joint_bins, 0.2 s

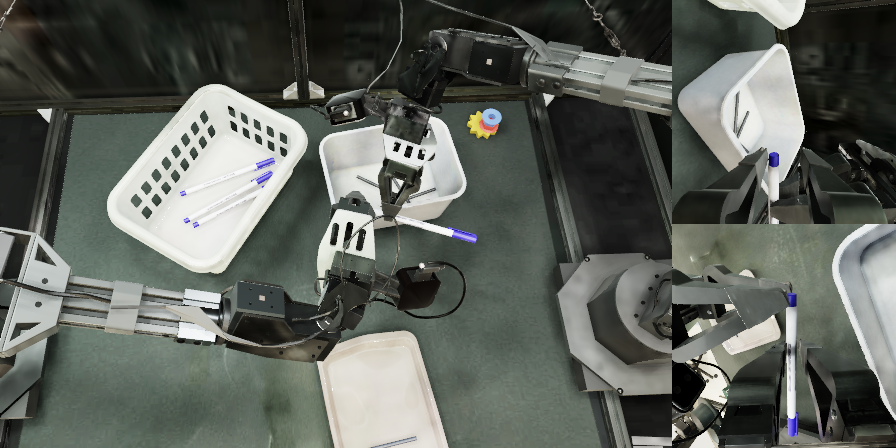R joints -40 11 12 34 77 -29, 138 -117 155, -51 27 -82, 77 -28 -57, 8. L joints -6 34 -11 69 69 -16, 143 -72 161, 83 -28 -48, 46 -15 88, 24. Camera -154 -27 796, 40 -2 -92, -5 -100 1

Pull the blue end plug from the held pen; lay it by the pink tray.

128 129 127 128 128 128 0 128 126 130 128 125 127 122
